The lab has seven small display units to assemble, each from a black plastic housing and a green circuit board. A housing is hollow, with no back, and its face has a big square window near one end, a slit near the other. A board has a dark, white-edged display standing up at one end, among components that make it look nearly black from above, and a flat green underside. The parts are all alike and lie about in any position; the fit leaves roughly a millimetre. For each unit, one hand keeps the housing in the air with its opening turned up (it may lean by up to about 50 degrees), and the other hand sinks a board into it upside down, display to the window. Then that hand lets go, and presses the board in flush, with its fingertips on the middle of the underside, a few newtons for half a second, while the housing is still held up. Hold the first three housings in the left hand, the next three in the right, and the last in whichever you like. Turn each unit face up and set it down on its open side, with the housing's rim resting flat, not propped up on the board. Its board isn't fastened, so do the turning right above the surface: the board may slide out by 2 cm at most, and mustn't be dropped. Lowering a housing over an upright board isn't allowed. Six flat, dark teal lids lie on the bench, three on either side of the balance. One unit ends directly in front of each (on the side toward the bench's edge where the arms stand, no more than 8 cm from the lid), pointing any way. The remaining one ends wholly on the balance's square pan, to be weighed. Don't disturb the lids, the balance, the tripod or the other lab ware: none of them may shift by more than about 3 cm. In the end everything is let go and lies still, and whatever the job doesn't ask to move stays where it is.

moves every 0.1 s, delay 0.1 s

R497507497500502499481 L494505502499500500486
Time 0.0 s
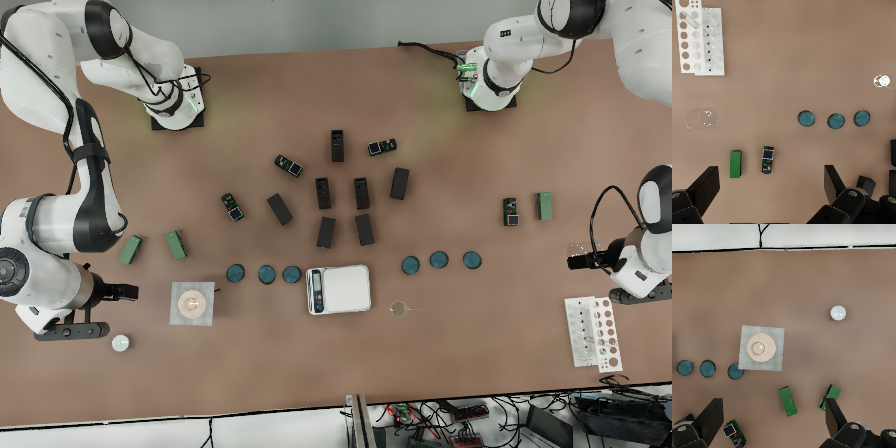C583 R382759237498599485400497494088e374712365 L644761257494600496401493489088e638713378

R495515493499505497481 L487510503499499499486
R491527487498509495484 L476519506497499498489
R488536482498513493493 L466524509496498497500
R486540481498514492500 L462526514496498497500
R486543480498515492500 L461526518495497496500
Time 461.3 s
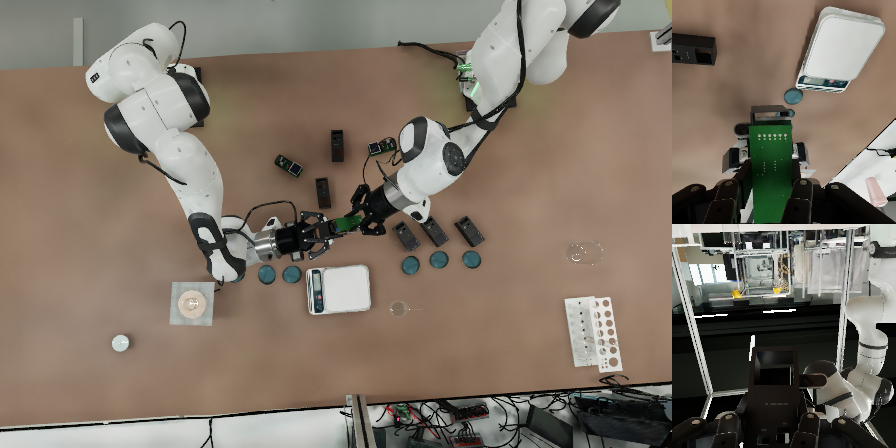C583 R507812281594471520479500598041e409740335 L513803283442576471532489406035e615712388

L501500504
L501500503
R500498499 L501500503
R500498499 L501500503
R500498499 L501500502
R500498499
R500498499 L501498500
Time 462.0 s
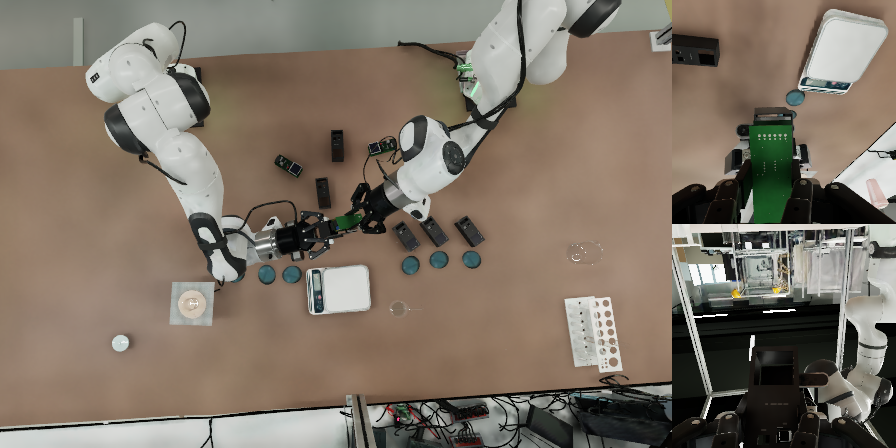C583 R507812281593471520479500598041e409740335 L513803284442576471532489406035e616712389

L501498499
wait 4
L500500499501501500490
L500501499501502501490
L500502498502503501490
L499502498503503501490
L498501498503503501490
L497502497502502502490
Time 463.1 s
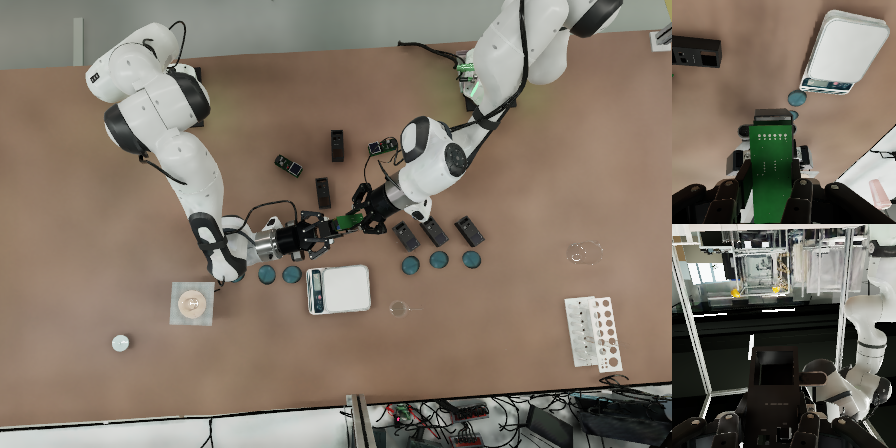C583 R508811281593471521478500598041e409740335 L514803284442577473531491405035e616712388

R499501498 L497502497
R499501498 L497502497
R499501498 L497502497
R499501498 L497502497
R499501498 L496502497
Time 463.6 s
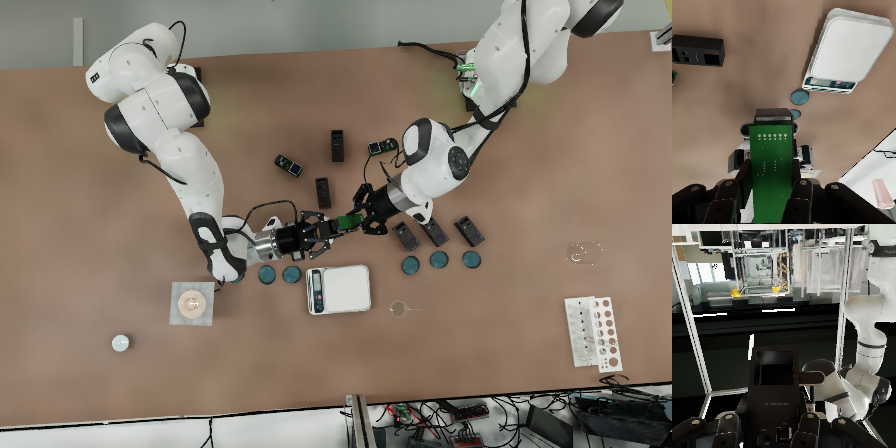C583 R508811281593471521478500598041e409740335 L514803284440576475530492405035e616712388

L496502498
L497502498
L497502499
L498502500
R501500502 L498501501
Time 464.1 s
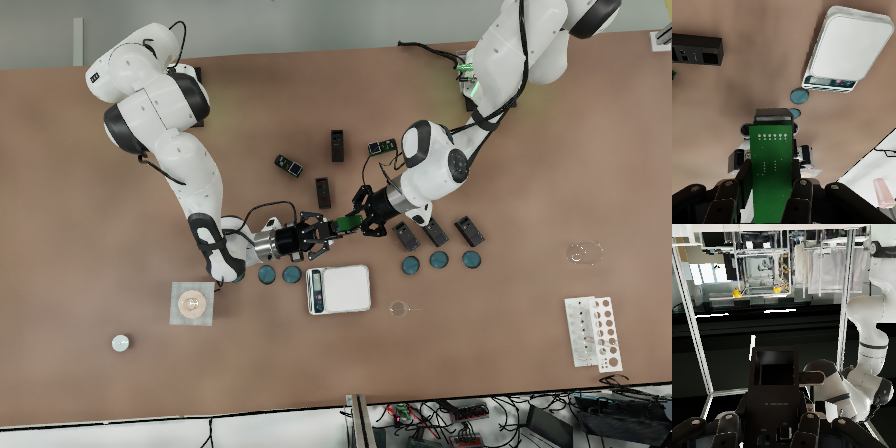C583 R507812281594471520479500598041e409740335 L514803283440576475530492405035e615712388

R502499502
R502499502
R502499502
R502499502
R502499502
R502499502
R502499502 L499501501501500499490
R502499502 L498502500502500498490
L498502500502501498490
L498503499502502498490
L499503499502502498490
